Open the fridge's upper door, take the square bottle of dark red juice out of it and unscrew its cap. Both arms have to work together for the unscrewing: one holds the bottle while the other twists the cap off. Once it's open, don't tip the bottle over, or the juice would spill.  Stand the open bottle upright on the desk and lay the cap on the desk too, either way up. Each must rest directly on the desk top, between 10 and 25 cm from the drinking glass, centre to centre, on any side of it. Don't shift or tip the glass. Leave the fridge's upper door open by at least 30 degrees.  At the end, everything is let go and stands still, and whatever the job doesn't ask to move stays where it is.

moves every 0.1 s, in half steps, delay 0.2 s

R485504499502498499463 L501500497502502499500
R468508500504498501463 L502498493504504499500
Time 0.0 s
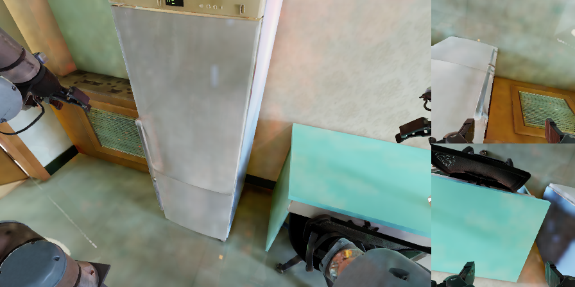C542 R646592357504589546400500510088 L394591385506588547401500511087

R432518498508496499463 L505498488507508496500
R401528498513494500490 L507496481509512495500
R361538498517490501474 L509494474514516491500
R329548498521488502488 L509492470516520491500
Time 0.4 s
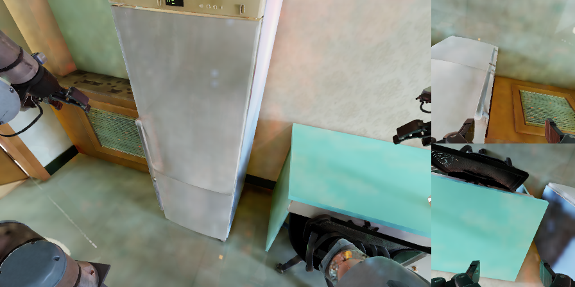C542 R642593357504588547400500509069 L395591384507587548401501513087

R306554497524486503500 L512492465520522490500
R293558495526484502500 L513490462522524489500
R286558493526484502500 L513490460522524489500
R283560491528484502500 L513490460522526489500
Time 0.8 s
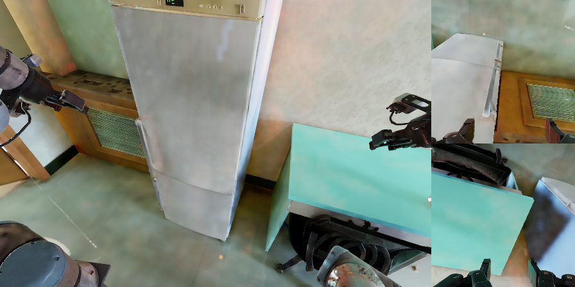C542 R623599357501584554400499504051 L396590381514584553402504520087

R281558492528484502500 L512490458522526489500
R281558492528484502500 L512490458521526487500
R280560495527486504500 L512490458521526487500
R279560497527486504500 L512490458521526487500
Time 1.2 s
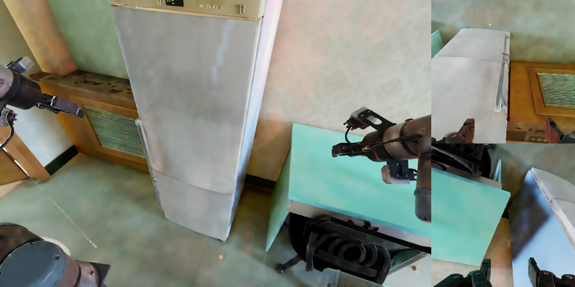C542 R598606357497577563400499497051 L397589376524578558405506531087

R277560500527486504500 L514490458524524488500
R279560503527486504500 L514490458524524488500
R278558508526488502500 L514490458524524488500
R277558512524488503500 L514490458524526488500
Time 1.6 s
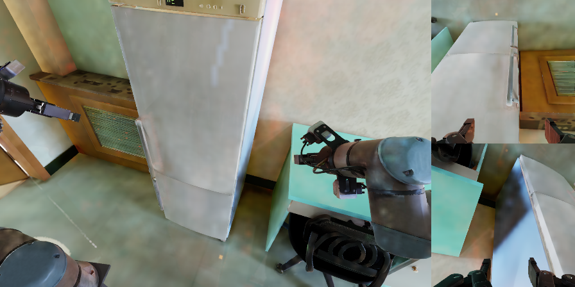C542 R572613358493570571400499491051 L399588371534571562409508542087

R279558518524490503500 L512490458522526489500
R280556526522490503500 L512490458522526489500
R279556533522490503500 L512488458522526489500
R281556538520492502500 L514488458522526489500
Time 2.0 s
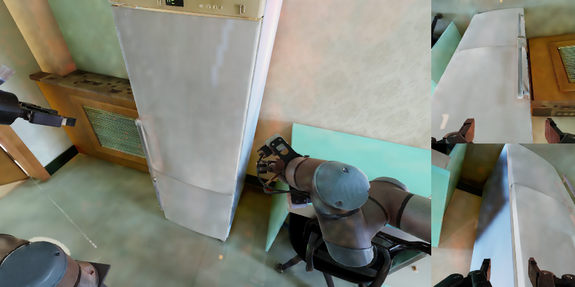C542 R546620360488563577401499486051 L400587366544563564415508552087

R284556546520492502500 L514488458523526486500
R286556552518494503500 L514488458523524486500
R286556560518494503500 L512488458523524486500
R288556567516496503500 L512490458522524489500
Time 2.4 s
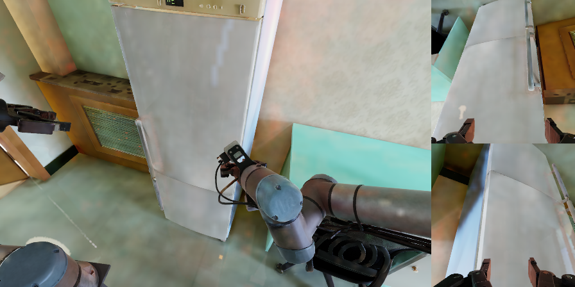C542 R520626365485556582402500482051 L402585361554555564421507561087

R291554575516496503500 L512490458522524489500
R295554580513498502500 L512490458522526489500
R296552586513498502500 L511490463522524489500
R298552590511498503500 L510492465520522490500
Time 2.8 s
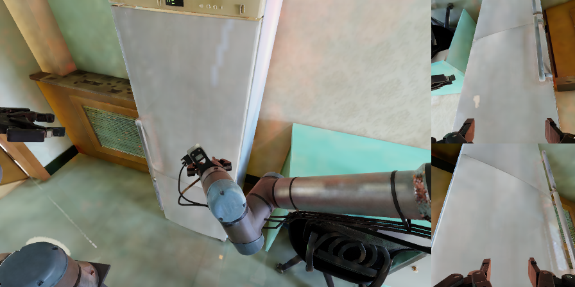C542 R494633373483550585402500480051 L404584356563546562428504570087

R301550593511500503500 L508492472516518491500
R301550595511500503500 L507494477512514492500
R302550597511500503500 L505496482508510493500
R302550597511500503500 L504498486507508496500
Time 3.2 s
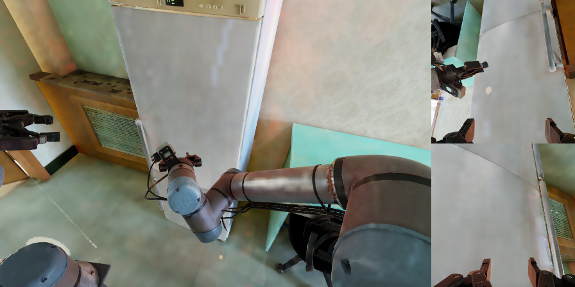C542 R473638382482546587402500479051 L405583352570539560435501576087

R308552603511500501500 L501498491503504497500
R314556609511500501500 L501500496
R341560620509500501500
R364562627507500502500
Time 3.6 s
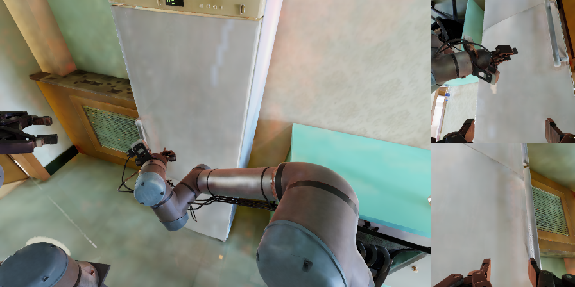C542 R446644396481541589402500480051 L406582349574535558438500579087

R400560628
R430558629
R454552618
R467548607
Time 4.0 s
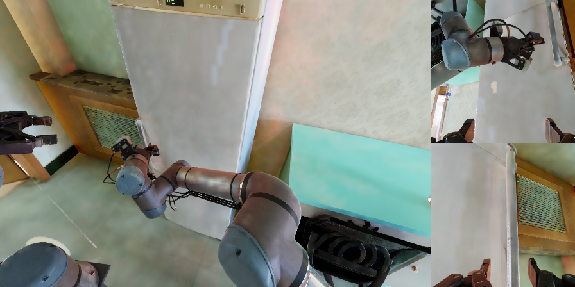C542 R428651411481538591402500480051 L406582349574534558438500579087

R479540591
R484534576
R489526558
R493520544
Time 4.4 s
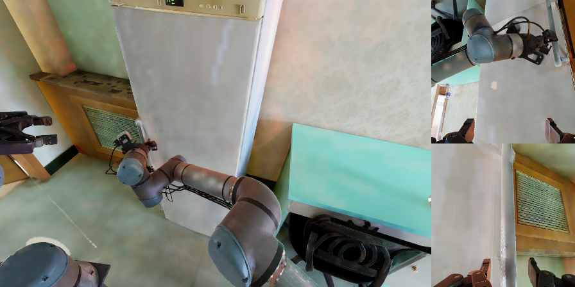C542 R424657424481537591402500480051 L406582349574535558438500579087

R495514529
R497510518
R499506511
R500504506
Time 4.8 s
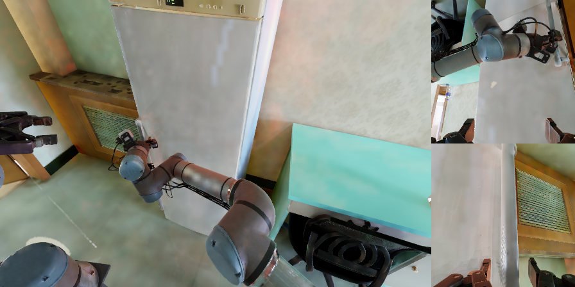C542 R422659430481537591402500480051 L406582349574535558438500579087

R501504504
hold
hold
hold
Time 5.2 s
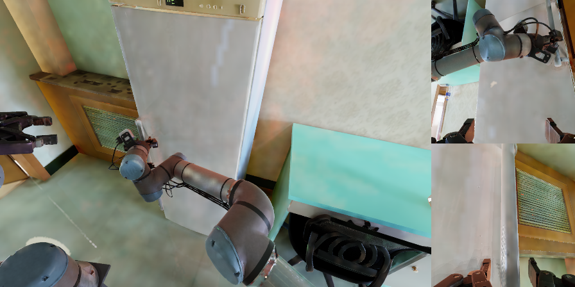C542 R422660430481537591402500480051 L405582349574535558438500579087

hold
hold
hold
R499498498500500500487
R499498498500500500487
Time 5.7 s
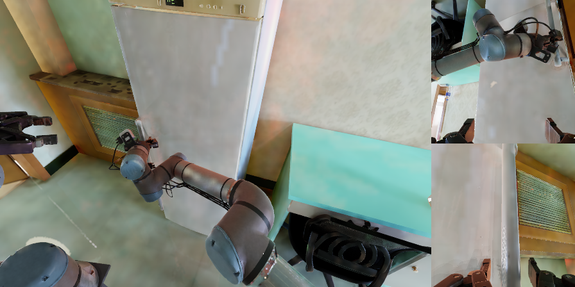C542 R422660431481537591402500480051 L405582349574535558438500579087

R499498498500500500480
R499498498500500500480
R499498498500500500486
R500498500500500500490
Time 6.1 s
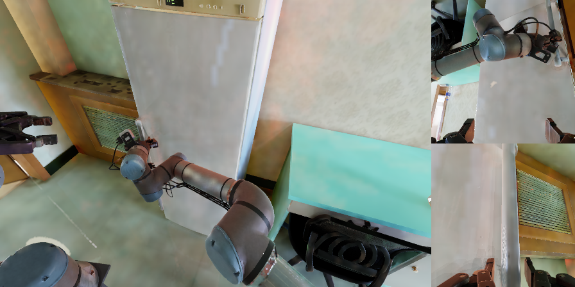C542 R422660431481537591402500480039 L405582349574535558438500579087

R498496501500500500493
R498496501500500500495
R498496501
R498496501
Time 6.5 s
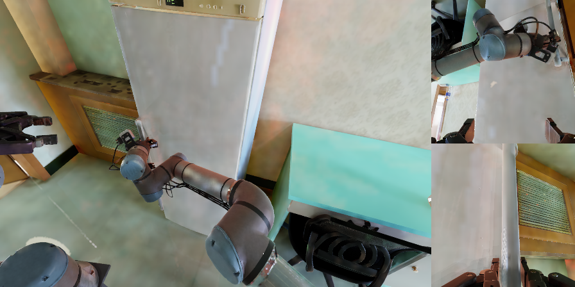C542 R422660431481538591402500480028 L405582349574535558438500579087

hold
hold
R499502498500500500494
R501504496500498500494
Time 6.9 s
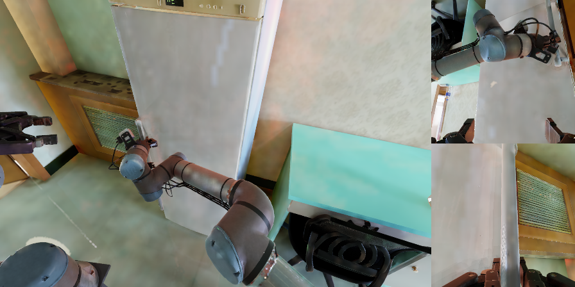C542 R422659431481537591402500480026 L405582349574535558438500579087

R499506490500498500475
R498504486500496500475
R495502477499494498476
R493502466499492498476
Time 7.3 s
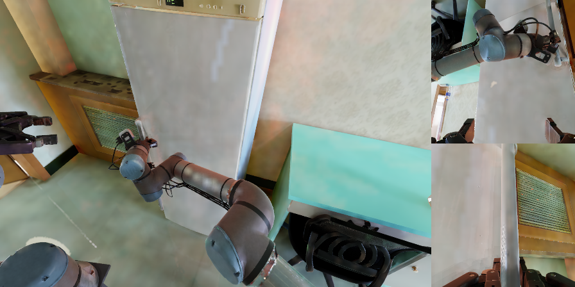C542 R422659430481537591402500479024 L406582349574535558438500579087

R491502451499490498476
R488502435499486498490
R487502412500482500490
R485502394500476500490
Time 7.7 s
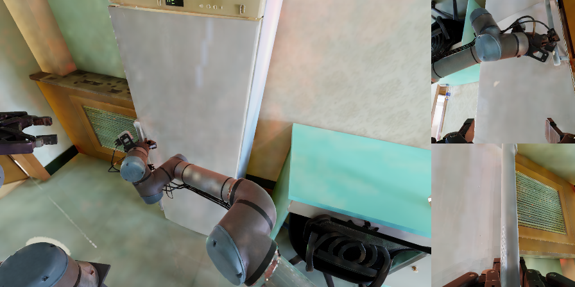C542 R421659427478537590403500476024 L406582349574535558438500579087

R487502372500472500490
R489502354497468499490
R496502342497466499490
R502502334497464499490
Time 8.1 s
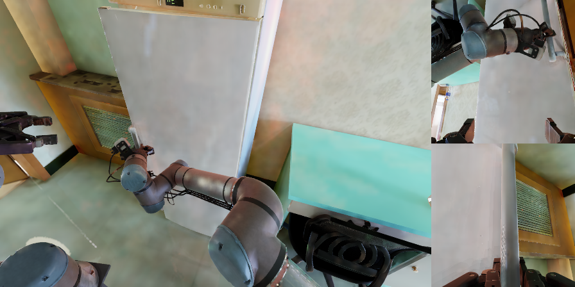C542 R419659415470537588405500468024 L406582349574535558438500579087

R509502331497464499490
R517502329497462497490
R526502330497462497490
R532502330497462497490
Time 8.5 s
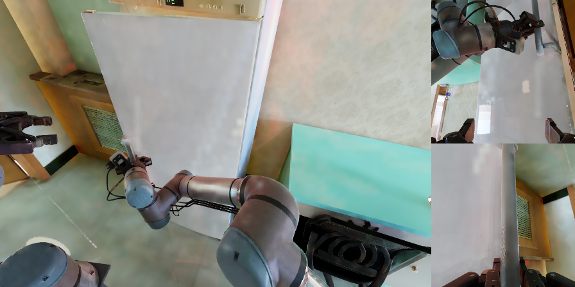C542 R419659396458538582411500454024 L406582349574535558438500579087

R541502332497462497490
R546502334497464497490
R555502338497464497490
R562502340496464495490
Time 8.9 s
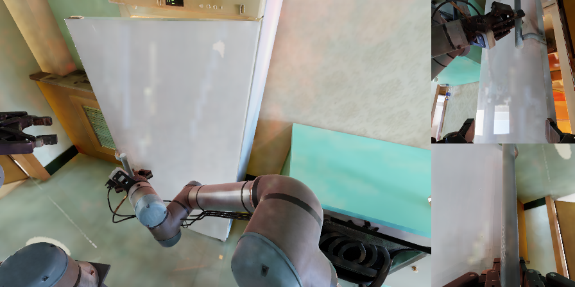C542 R422659378447540575418500443024 L406582349574535558438500579087

R569502342494462495490
R577502345494462495490
R584502349494462495490
R589502352496462493490
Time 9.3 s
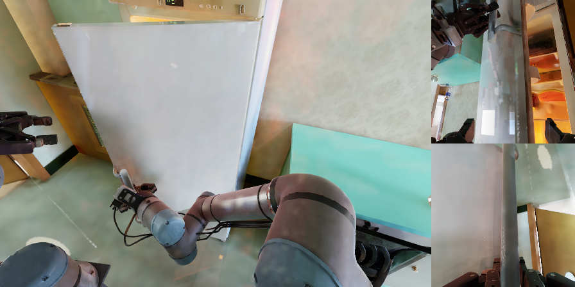C542 R429659357436542564429500429024 L406582349574535558438500579087

R597502358496464493490
R602502360496464493490
R611502366496464493490
R616502371496464493490
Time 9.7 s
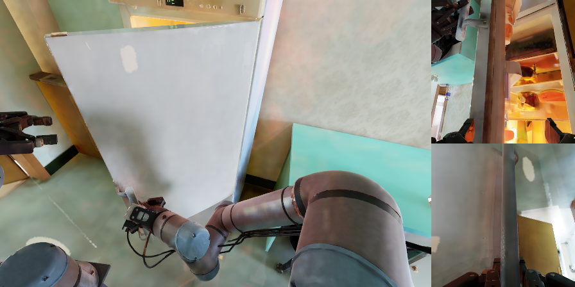C542 R439659339428544553441500419024 L406582349574535558438500579087

R622502377495462491490
R628502382495462491490
R632502389495462491490
R636502394497462490490
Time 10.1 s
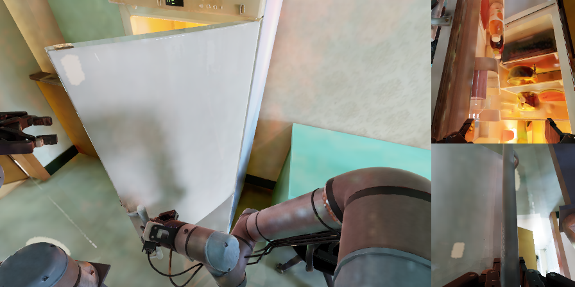C542 R452659324422548541454500411024 L406582349574535558438500579087

R642502400497464490490
R646502405496464489490
R651502414496464489490 L517500493502508499500
R653502420496464489490 L531498486501516497500
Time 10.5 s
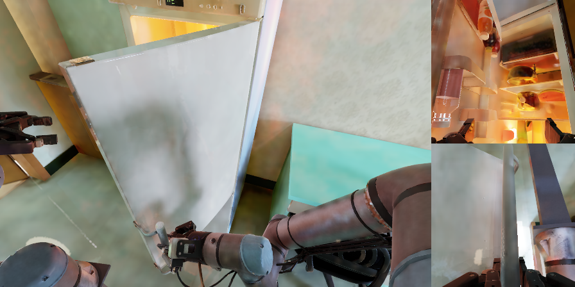C542 R468659311419551527469500405024 L406582349574535558438500579087

R656502429498464488490 L566498469501532497500
R658502437498464488490 L593498456501548496500
R649502448498466488490 L631496437500566494500
R640502458499470490490 L660496424501582491500
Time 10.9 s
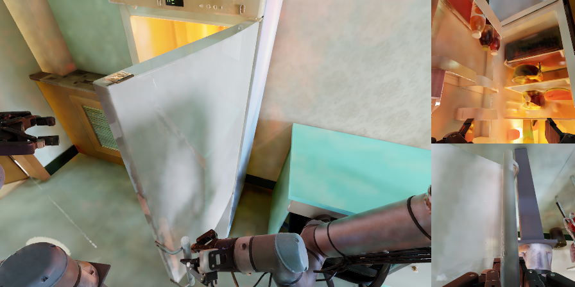C542 R486660301418556514484500401024 L409582348578534553443500582087

R622502467499474492490 L682494413501592491500
R606502477500478494490 L692494405501598491500
R587502483500482494490 L683494408501594491500
R572502488501486496490 L669496412501588491500
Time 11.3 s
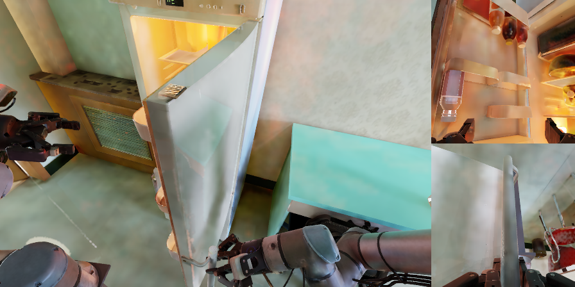C542 R503660296420560502497500400024 L427581340591531527472501596087

R554502493501490496490 L642498425500574494500
R542502495501492497490 L620498436500562494500
R531502499 L589500451499546496500
R523502499 L566500464499534496500
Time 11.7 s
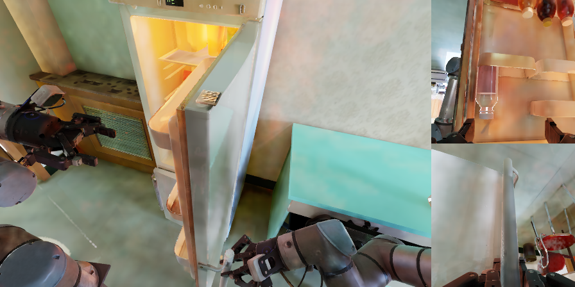C542 R512660294421562497504500400024 L448580330596528492508500600087

R515502500 L543500476499522498500
R511502501 L525500486499512498500
R506502500 L515500493500506500500
R504502501 L508498498
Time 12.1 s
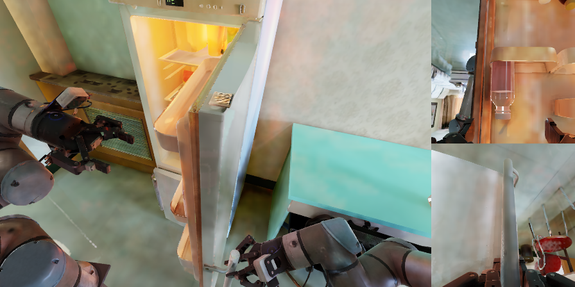C542 R515660293422562495506500400024 L457580325594526477524500597087

L504500499
hold
hold
hold
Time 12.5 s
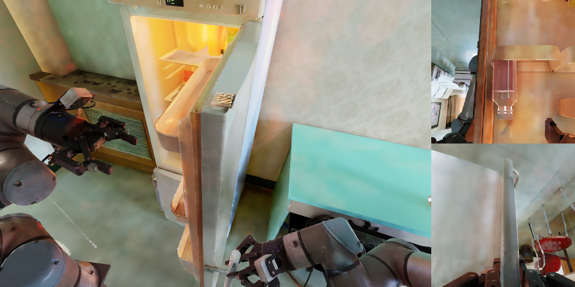C542 R516660293422562495506500400024 L458580324593526475526500597087

hold
L510506499500506500500
L521512500500510500500
L545526496499524498500
L566538496499534498500
L594556493499548498500
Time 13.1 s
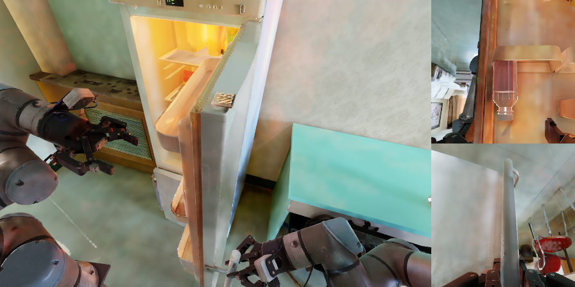C542 R516660293422562495506500400024 L459581324593526473528500596087

L615568491500558500500
L617570490500558500500
L610568490500556500500
L589554490499546498500
